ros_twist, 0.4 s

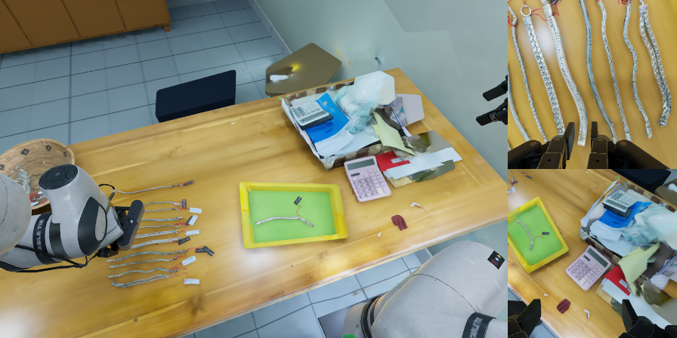R 306 -629 392, 36 31 -88, 63 -78 -2, 89. L 425 254 35, 0 0 -100, -91 42 0, 23. Camera 2 1 862, 55 -18 -82, -32 -95 0

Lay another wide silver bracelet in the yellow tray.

right_twist: {linear: {x: 0.000, y: 0.000, z: 0.000}, angular: {x: 0.00, y: 0.00, z: 0.00}}
right_gripper: {position: 0.089}
left_twist: {linear: {x: 0.001, y: 0.001, z: -0.026}, angular: {x: 0.00, y: 0.00, z: 0.00}}
left_gripper: {position: 0.022}
